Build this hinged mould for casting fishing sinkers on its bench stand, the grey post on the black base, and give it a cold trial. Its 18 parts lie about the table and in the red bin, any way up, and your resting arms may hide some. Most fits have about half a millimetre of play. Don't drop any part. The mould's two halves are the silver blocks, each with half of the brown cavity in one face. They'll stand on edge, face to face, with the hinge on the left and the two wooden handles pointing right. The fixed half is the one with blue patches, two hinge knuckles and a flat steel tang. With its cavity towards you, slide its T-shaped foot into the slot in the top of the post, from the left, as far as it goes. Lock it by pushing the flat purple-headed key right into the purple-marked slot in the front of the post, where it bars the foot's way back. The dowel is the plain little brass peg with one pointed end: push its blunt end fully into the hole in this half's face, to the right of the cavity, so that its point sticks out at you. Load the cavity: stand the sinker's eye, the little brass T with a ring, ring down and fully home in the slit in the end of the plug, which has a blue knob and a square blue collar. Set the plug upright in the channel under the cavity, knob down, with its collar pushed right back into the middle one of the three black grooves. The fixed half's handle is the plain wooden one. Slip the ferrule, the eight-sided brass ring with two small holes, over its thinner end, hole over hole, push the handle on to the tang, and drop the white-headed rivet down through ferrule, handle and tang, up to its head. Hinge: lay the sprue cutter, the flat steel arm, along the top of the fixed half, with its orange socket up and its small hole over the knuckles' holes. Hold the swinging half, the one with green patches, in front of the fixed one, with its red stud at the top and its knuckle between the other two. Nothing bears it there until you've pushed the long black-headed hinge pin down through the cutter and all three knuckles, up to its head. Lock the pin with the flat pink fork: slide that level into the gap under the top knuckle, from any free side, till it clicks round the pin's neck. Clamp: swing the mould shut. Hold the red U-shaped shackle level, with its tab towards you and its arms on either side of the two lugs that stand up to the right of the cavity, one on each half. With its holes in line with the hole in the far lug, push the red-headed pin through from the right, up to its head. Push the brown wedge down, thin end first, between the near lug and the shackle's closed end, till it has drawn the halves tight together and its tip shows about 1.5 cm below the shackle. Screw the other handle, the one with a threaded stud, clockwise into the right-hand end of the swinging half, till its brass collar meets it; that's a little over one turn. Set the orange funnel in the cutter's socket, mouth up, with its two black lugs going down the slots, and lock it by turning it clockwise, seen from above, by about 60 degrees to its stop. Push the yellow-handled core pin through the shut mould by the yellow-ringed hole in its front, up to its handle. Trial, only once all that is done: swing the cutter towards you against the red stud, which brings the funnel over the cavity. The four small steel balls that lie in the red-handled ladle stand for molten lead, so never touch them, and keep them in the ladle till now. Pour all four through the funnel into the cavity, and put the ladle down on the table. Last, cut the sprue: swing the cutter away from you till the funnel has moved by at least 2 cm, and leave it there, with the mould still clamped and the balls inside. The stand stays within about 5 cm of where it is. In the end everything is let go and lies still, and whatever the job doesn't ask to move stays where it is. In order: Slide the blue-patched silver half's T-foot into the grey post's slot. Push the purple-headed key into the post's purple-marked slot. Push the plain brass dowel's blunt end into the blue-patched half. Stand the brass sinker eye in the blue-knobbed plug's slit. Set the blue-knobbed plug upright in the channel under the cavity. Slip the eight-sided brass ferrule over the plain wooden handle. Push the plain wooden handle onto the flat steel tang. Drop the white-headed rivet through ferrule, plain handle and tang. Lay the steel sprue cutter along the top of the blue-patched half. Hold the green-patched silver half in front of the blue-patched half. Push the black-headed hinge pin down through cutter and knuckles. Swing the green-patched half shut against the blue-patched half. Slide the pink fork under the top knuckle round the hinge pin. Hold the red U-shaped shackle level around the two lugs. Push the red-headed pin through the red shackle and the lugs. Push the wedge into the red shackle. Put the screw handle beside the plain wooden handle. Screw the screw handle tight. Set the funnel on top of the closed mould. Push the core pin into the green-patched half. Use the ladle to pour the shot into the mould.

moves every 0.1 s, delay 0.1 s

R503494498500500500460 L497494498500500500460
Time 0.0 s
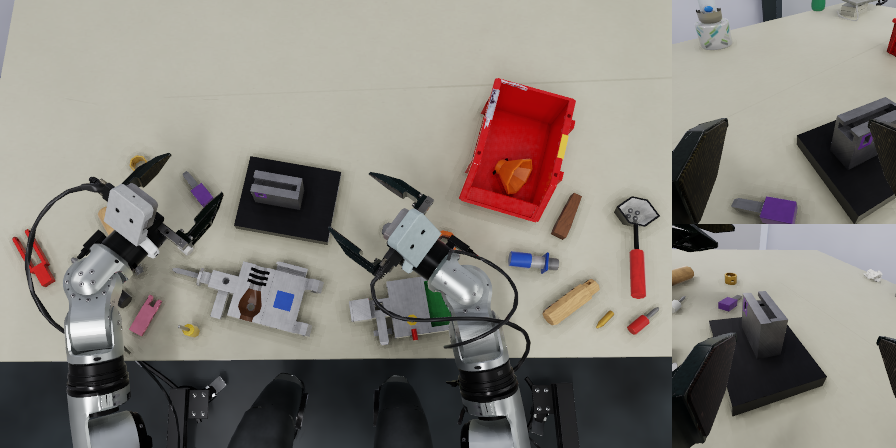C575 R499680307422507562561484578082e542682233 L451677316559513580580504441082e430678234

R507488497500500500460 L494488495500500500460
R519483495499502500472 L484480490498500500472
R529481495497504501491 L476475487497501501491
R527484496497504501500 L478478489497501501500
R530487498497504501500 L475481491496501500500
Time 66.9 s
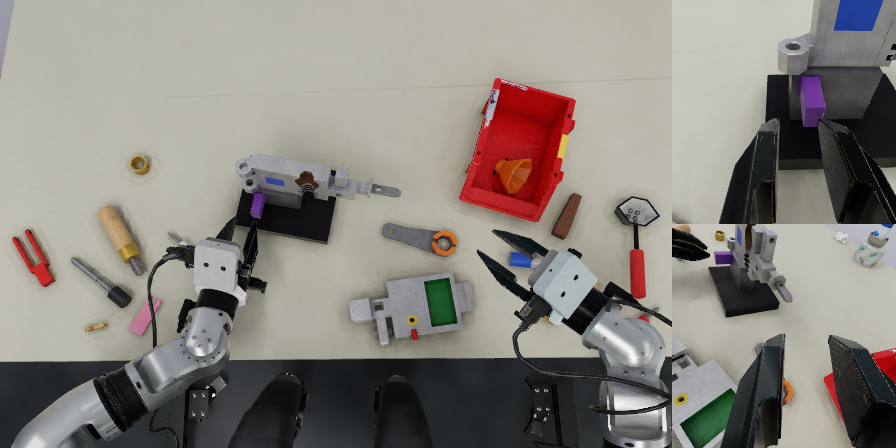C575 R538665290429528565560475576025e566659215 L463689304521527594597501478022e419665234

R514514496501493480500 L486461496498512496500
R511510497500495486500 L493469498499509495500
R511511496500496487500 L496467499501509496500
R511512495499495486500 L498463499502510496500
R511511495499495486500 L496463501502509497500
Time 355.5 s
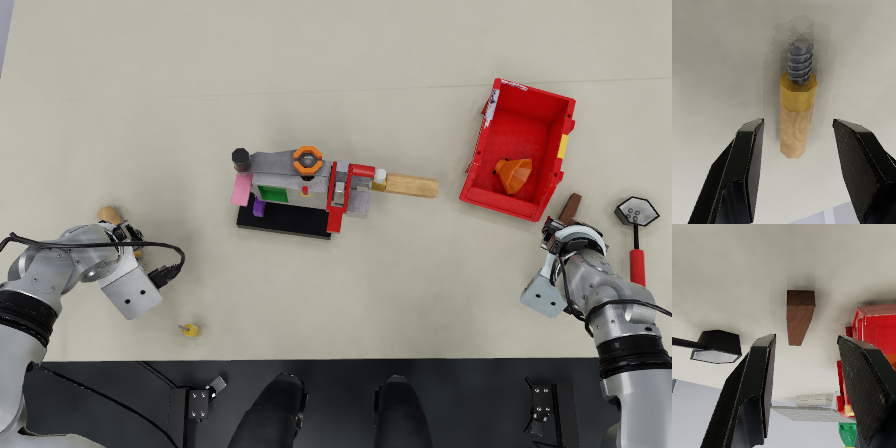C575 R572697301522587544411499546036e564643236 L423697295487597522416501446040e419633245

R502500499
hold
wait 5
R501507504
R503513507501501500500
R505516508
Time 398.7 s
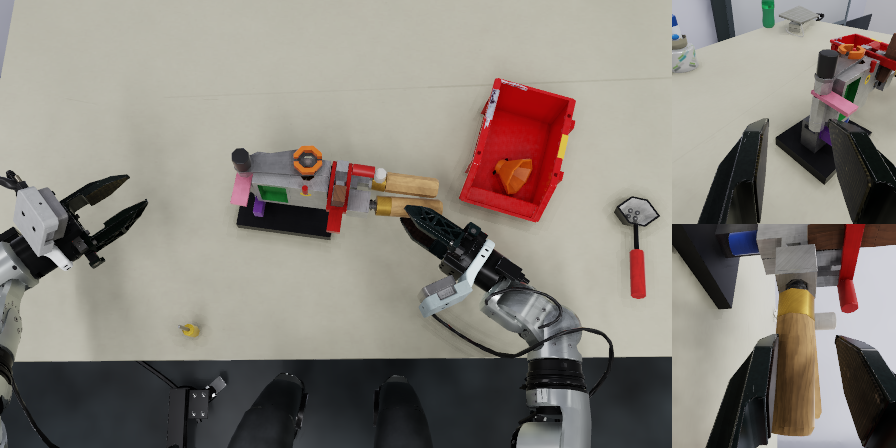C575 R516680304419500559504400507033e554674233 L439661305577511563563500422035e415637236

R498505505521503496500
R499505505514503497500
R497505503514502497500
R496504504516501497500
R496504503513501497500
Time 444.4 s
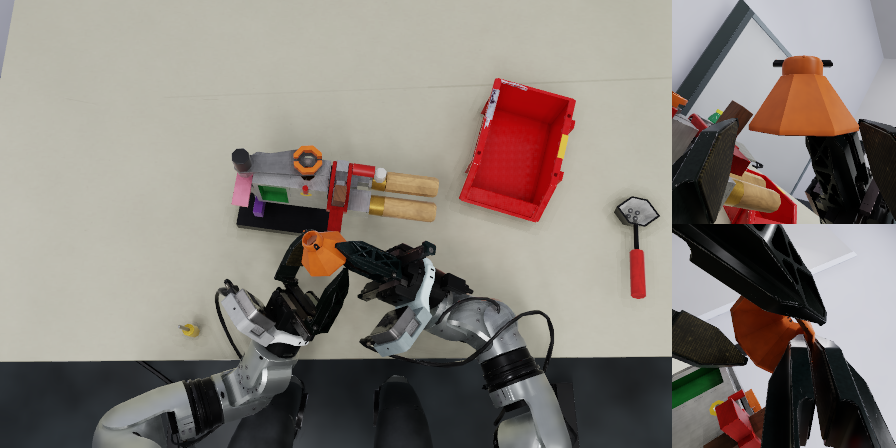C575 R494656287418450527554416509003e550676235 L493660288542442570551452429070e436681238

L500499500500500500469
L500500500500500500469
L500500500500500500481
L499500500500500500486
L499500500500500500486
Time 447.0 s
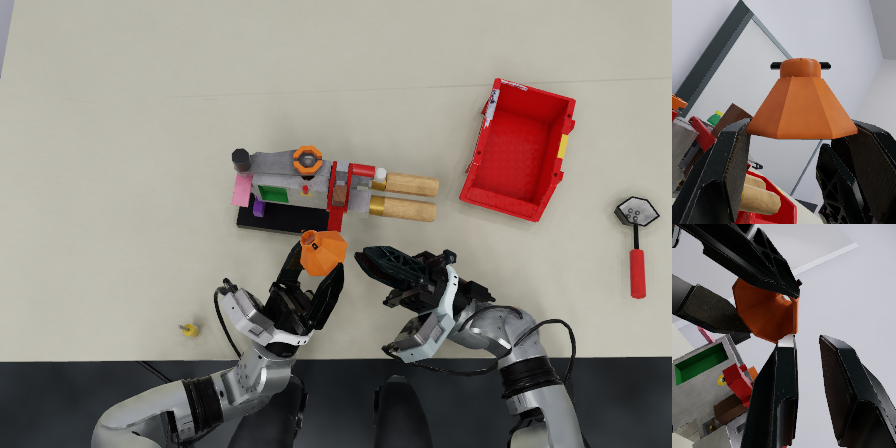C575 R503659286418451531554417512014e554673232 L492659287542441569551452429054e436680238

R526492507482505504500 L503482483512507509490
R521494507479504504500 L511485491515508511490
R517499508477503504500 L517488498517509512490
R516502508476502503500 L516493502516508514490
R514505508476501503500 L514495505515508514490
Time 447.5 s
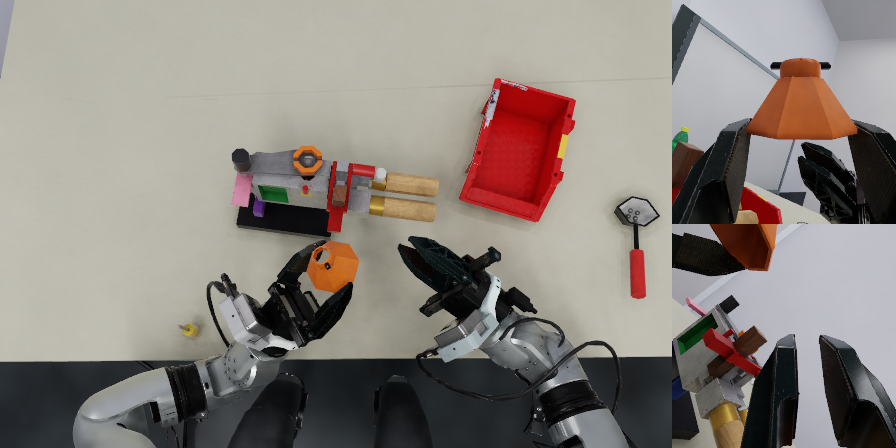C575 R513657289423458548559424527014e562666226 L495652282555435552547472416054e432676241

R515507507476501503500 L513495506515507514490
R514508506476501503500 L511494508515506514490
R514509506476501502500 L509494509516506514490
R514510506476501502500 L507493511516505514490
R515510505476501502500 L506492512516505514490
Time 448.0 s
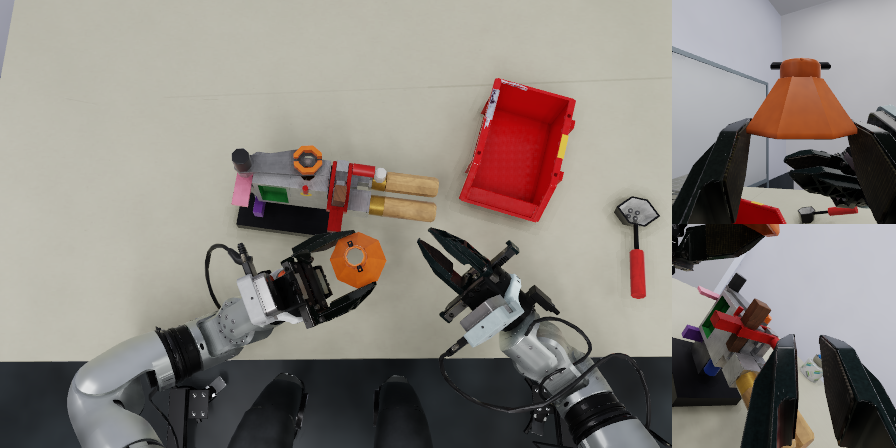C575 R519659291425475561562442553014e567654223 L503648283575438524536508407054e433669250

R515508505476501502500 L504489513516504514490
R515507504476501501500 L503488513517503513490
R515506504477501502500 L501486514517502513490e502485511
R516503503477502502500 L499483515517502512490
R515501502477502503500 L497478516518501512490
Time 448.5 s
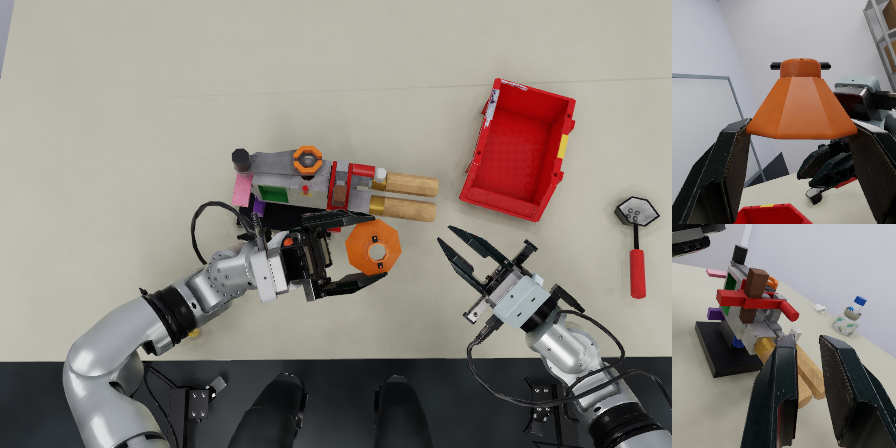C575 R525662293426494567565467569014e568643222 L507645285588452500521539410054e434661257

R514499500477502504500 L496475516518501511490
R511497498478502506500 L495476513518501512490
R509494496479502507500 L494476511517501512490
R505494498487501505500 L494477508517501512490
R503496499494500502500 L494478506517501512490
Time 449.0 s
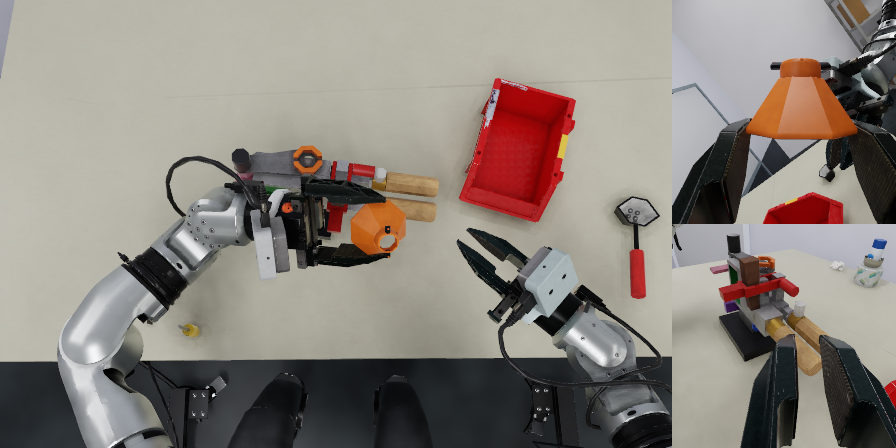C575 R530662291428510568568496573014e567633220 L508637287595473482504566425054e436652261

R501498501 L494480504517502513490
R502498501 L494481503516502513490
R502497501 L494484501515502514490
R502498501 L494487500514501514490
R502498501 L494492499513501515490
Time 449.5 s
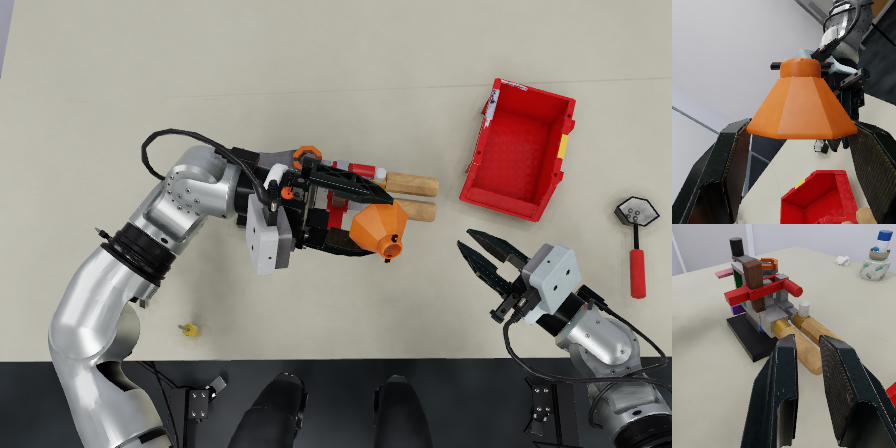C575 R530661291427511567568500573014e567632219 L507633285596501472482581444054e437642264

L495496499513501517490
L494499500511501516490
L494500500510500515490
L494500501508500511490
L496496502505499506490
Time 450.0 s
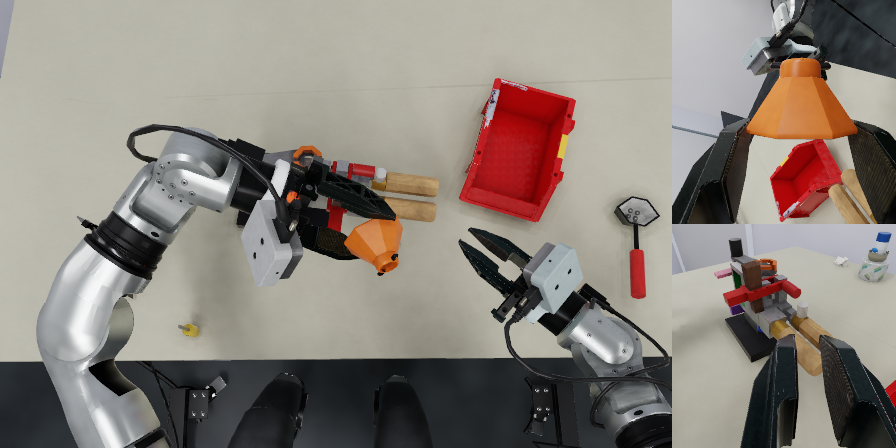C575 R530661291427511568568500573014e567631219 L506635283590531470459582460054e438635264

L497494503
L498492504
L498491503501498497490
L498491503501498497490
L499491503501498497490
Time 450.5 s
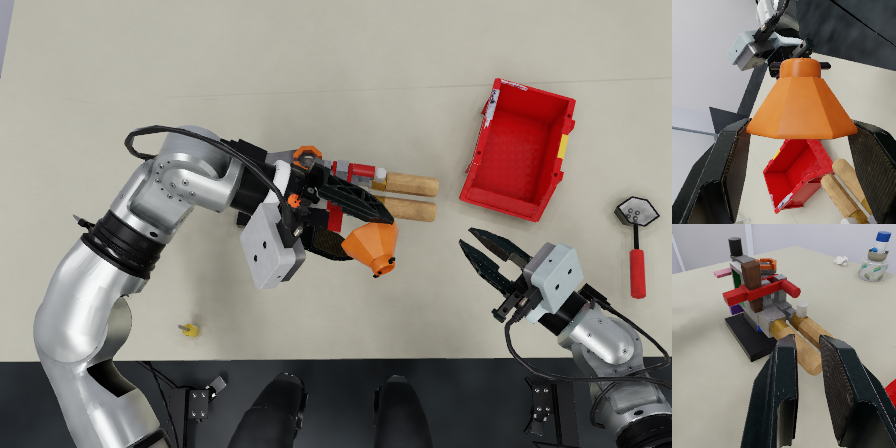C575 R530661291427512568568499573014e567631219 L505636283588536470454581463054e438634263

L499492503
L499493502
L499495501
L500497500
hold
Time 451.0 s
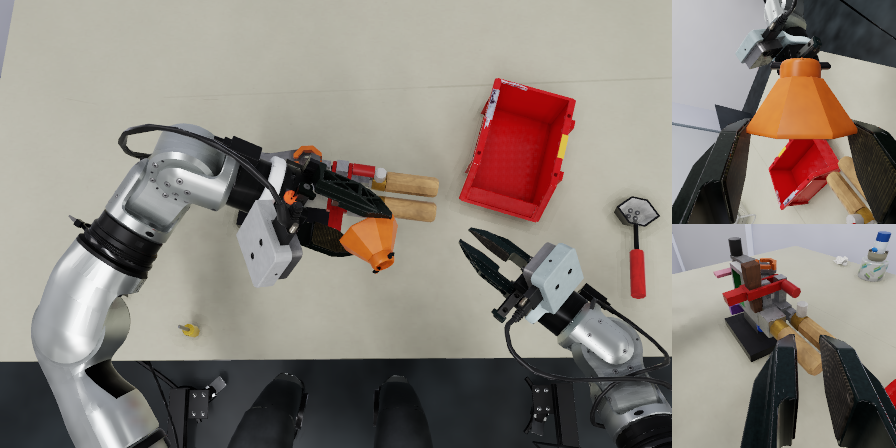C575 R530661291427512568568499573014e567631219 L505634284590534472457582463054e438633263

hold
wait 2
L498505499503501508490
L496511497506502515490
L494519498508502521490
L492525499508501523490
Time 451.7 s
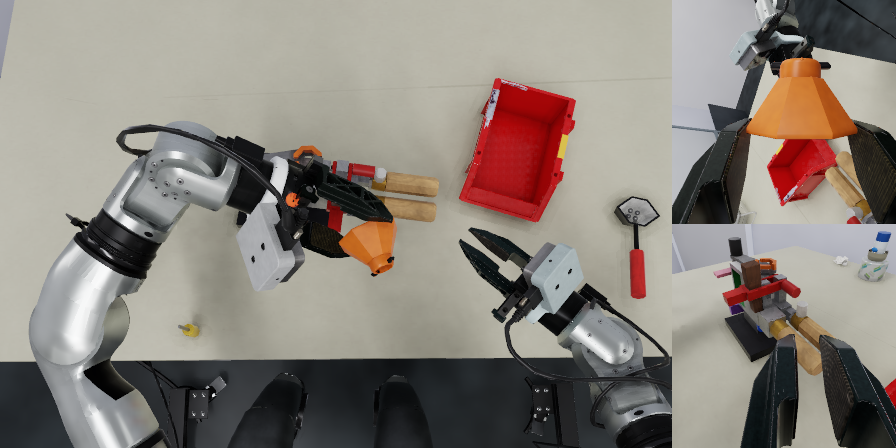C575 R530661291427512568568499573014e567631219 L504634283586543472450580468054e439631263

L491526500508500524490
L490527500508500524490
L488528503508499524490
L486528504509499524490
L484528506509498524490
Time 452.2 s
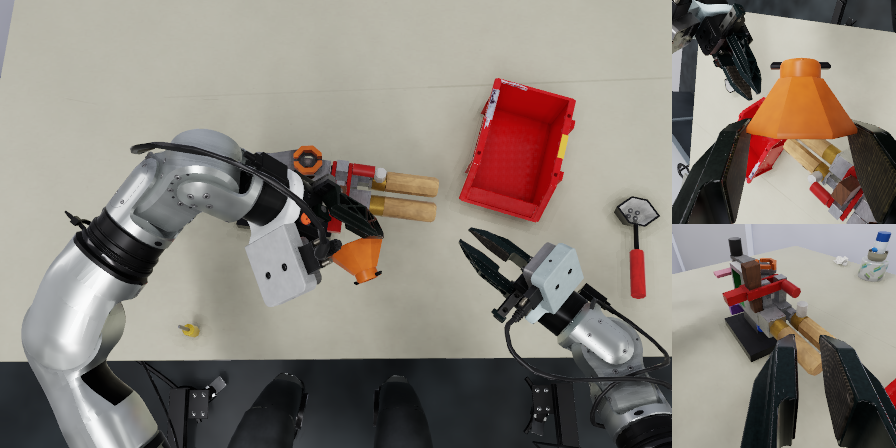C575 R530661291427512568568499573014e567631219 L501643283567571480426564479054e440626262

L484527507510498524490
L483526509510497523490e503487496
L482525510511497523490e504486495
L481526512512497522490
L481526513512497522490
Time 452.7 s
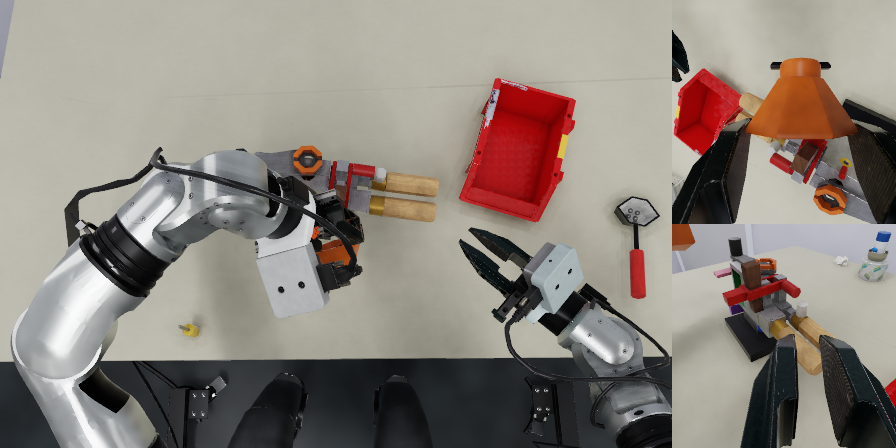C575 R530661291427512568568499573014e567631219 L495652286542591495410541487054e441621260

L482521515514497521490
L483517517515497520490
L484514518517498518490
L484511520518497518490
L485506521519497516490e505489496
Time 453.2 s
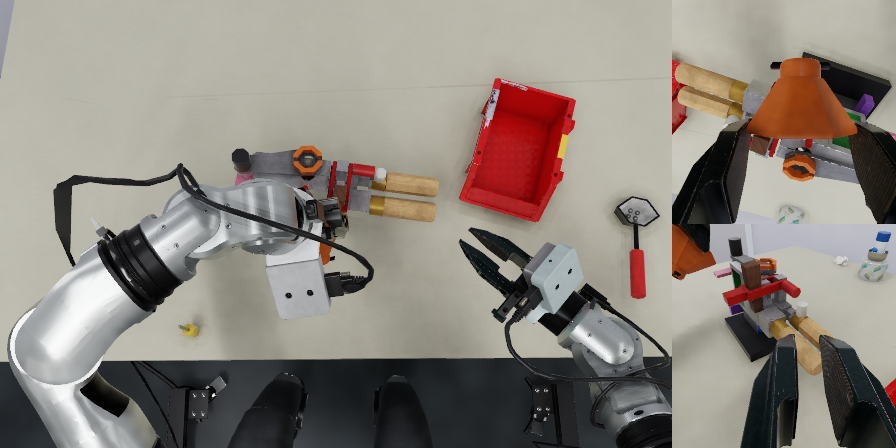C575 R530661291427512568568499573014e567631219 L490659291520597515403521490054e442619260

L485503522520497516490e506489496
L487501522520498514490
L488500523520498513490
L491494523522498511490
L493490523523498511490
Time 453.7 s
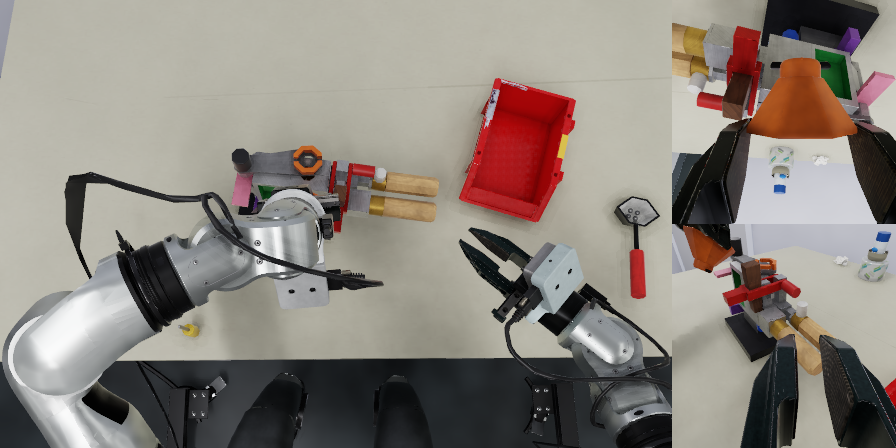C575 R530661291427512568568499573014e567631219 L485659300500589545400504492054e443615258

L496487522524499509490
L498484522525500508490
L500482521525500506490
L502481520525501504490
L504488522524501503490
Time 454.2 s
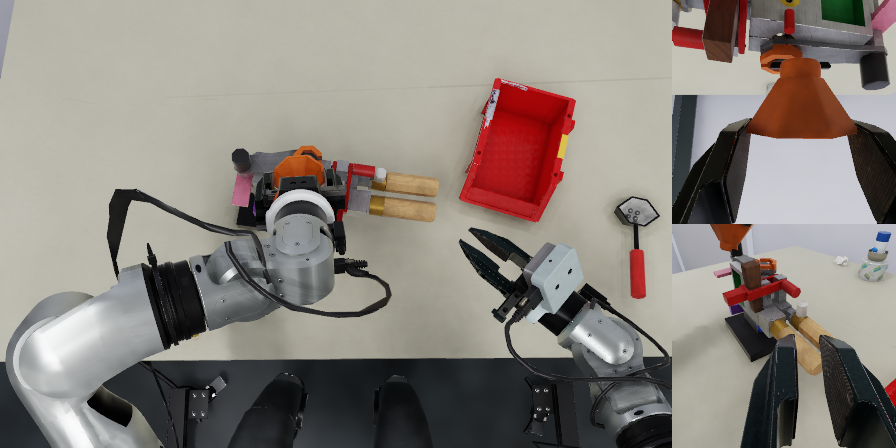C575 R530661291427512568568499573014e567631219 L485653307493569572400498492054e445613258

L505494524524502502490
L503498518516501501490
L499503513509501501490
L498508510504500501490
L498512510503500502490
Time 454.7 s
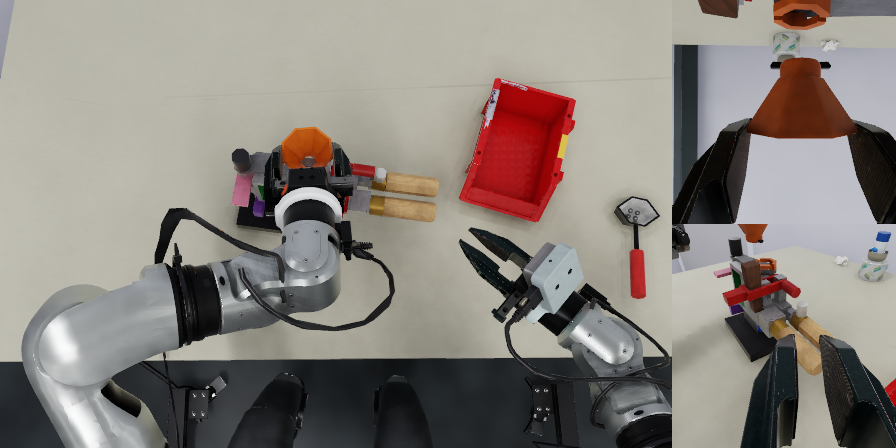C575 R530661291427512568568499573014e567631219 L487651314495552585400500494054e447615260

L498509509503500502490
L497506508503500502490
L497506508
L498507508
L498507508
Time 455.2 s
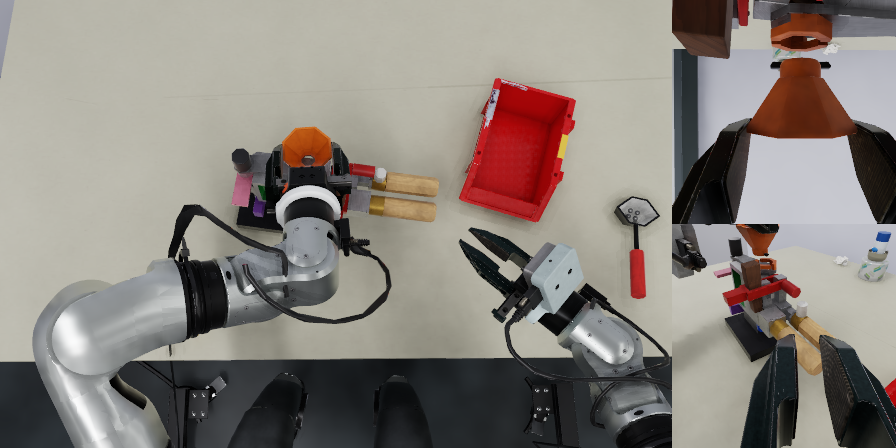C575 R530661291427512568568499573014e567631219 L487656316495551586400499495054e447618261

L498505506
L498502505
L499500504
L499500503
L499500503
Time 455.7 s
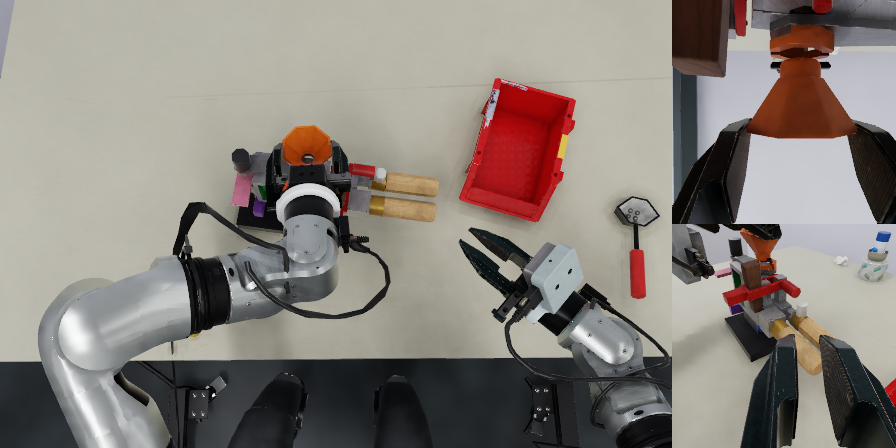C575 R530661291427512568568499573014e567631219 L487657317495551586400499494054e448619262

L499500503
L499500502
hold
hold
hold
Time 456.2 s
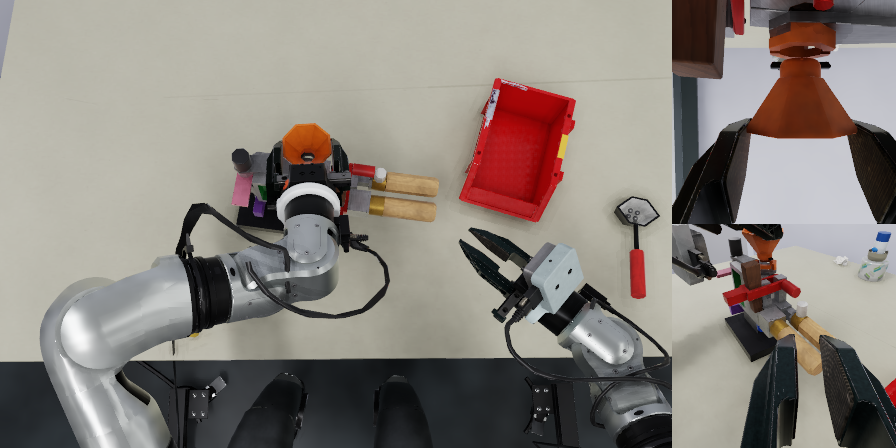C575 R530661291427512568568499573014e567631219 L487657318495549587400499495054e448619262

hold
L499501500
hold
L499501500
L500501500
L500502500
L500503500
L500503500
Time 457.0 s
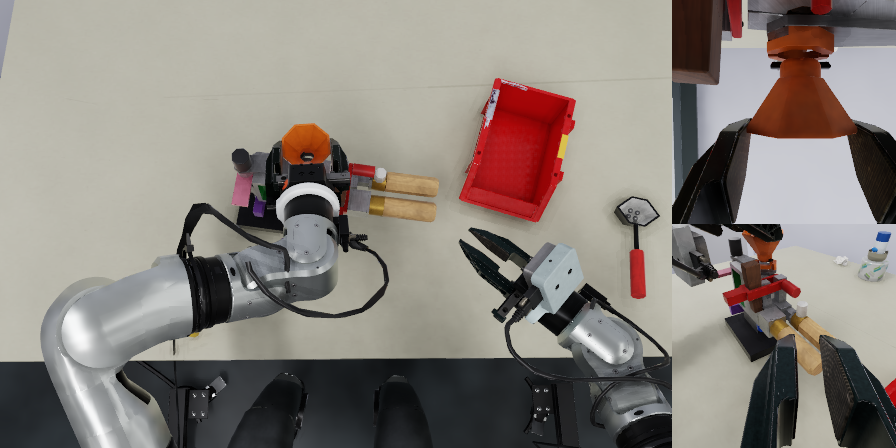C575 R530661291427512568568499573014e567631219 L487658318494549587400499494054e448619262

L500503500
L501502500
L501503499
L501503499
L501503499
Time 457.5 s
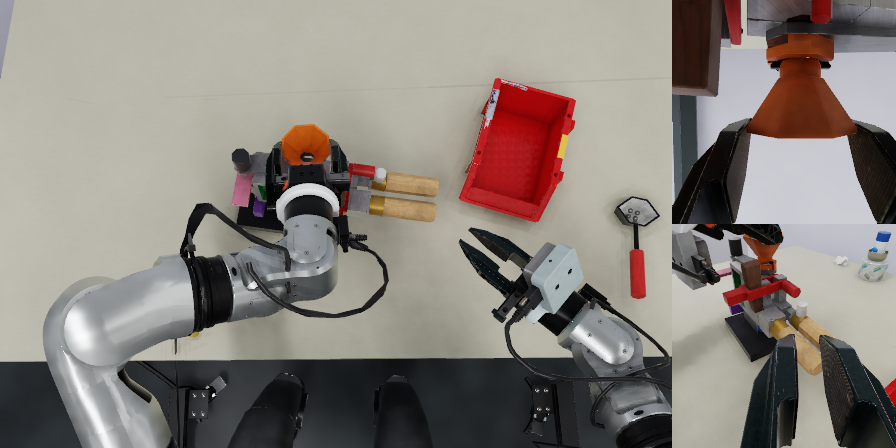C575 R530661291427512568568499573014e567631219 L486658318494549587400499494054e448620263

L501503499
L500503499
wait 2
L499502499
L499503499
L499504500
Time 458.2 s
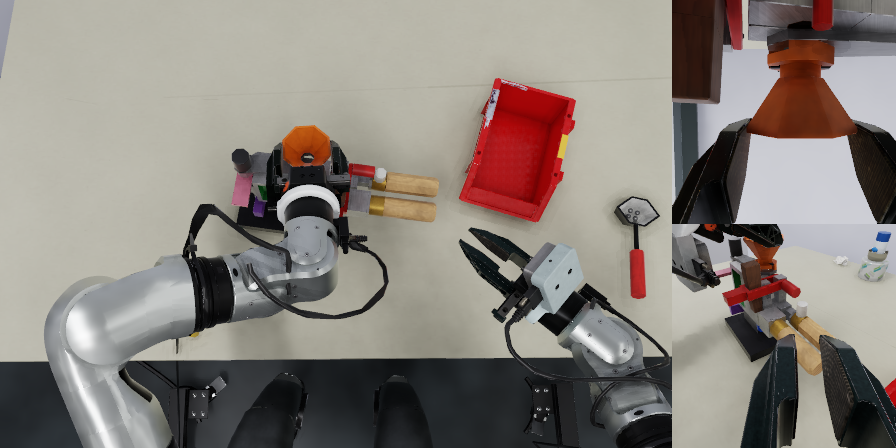C575 R530661291427512568568499573014e567631219 L487659318495549587400499495054e448620263

L500505500
L500505500
L500504500
L500503500
hold
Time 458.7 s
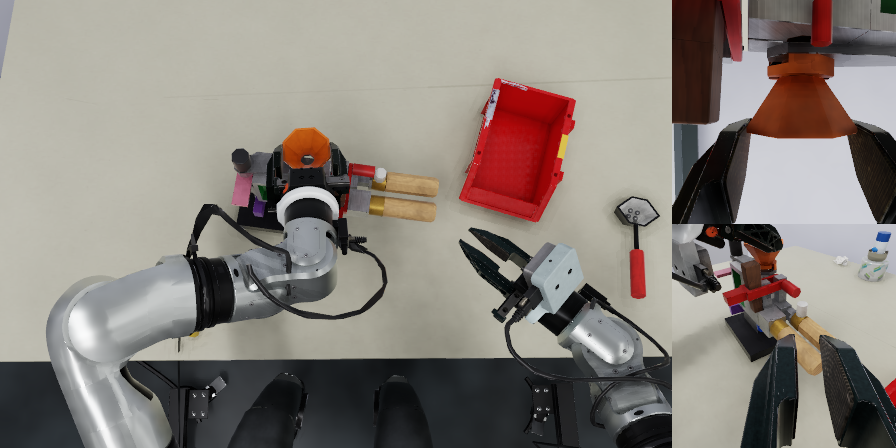C575 R530661291427512568568499573014e567631219 L487660318495549587400499495054e448621263

L500502499
L500502499
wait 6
L500501500
L500500500
hold
hold
hold
hold
L500500500500503500490
L500500500500506500490
L500500500500510500490
L500500500500513501490
